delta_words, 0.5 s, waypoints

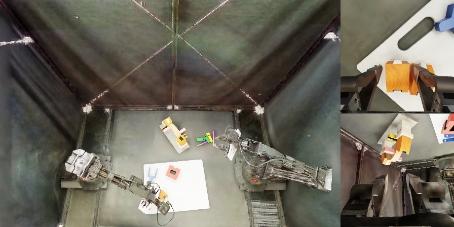R 234 992 323, -74 57 36, -43 0 -90, 29. L -100 1203 66, 6 100 -4, 58 0 82, 52. Camera 1247, 0 90 44, 100 0 0

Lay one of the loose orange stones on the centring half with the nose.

R right 0 open 1 L down 5 near 1 tipaway 0 close 5
